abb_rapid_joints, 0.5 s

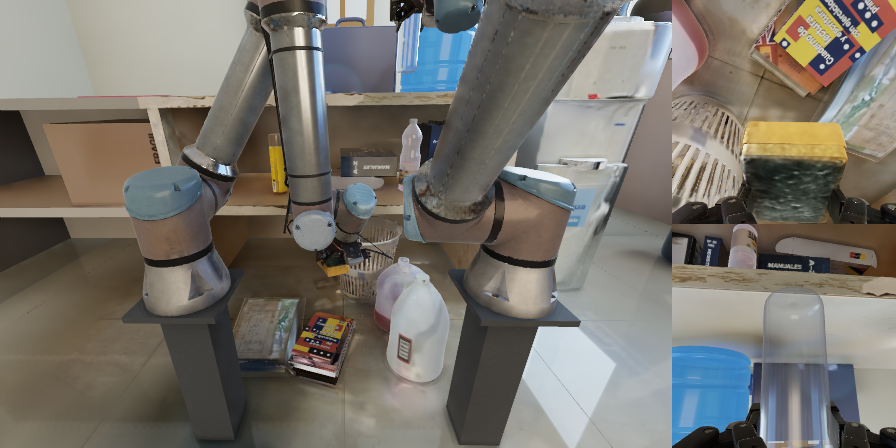R joints 85 -132 128 -157 -80 -3, 403 -163 518, 95 9 -31, -9 100 0, 53. L joints 6 -57 144 -165 -56 -111, 313 39 -107, 54 24 -81, -40 92 0, 59. Camera -461 3 333, 92 3 -38, 2 -100 -1
T_ROB_R: MoveAbsJ [84.8,-132.1,127.9,-157.0,-79.7,-2.6], vmax, fine, tool0;
T_ROB_R: g_MoveTo 53.5;
T_ROB_L: MoveAbsJ [6.2,-57.0,144.5,-164.9,-56.2,-110.7], vmax, fine, tool0;
T_ROB_L: g_MoveTo 59.4;

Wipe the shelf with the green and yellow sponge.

T_ROB_R: g_MoveTo 13.6;
T_ROB_L: MoveAbsJ [5.4,-61.3,142.8,-162.9,-55.1,-103.7], vmax, fine, tool0;
T_ROB_L: g_MoveTo 19.1;
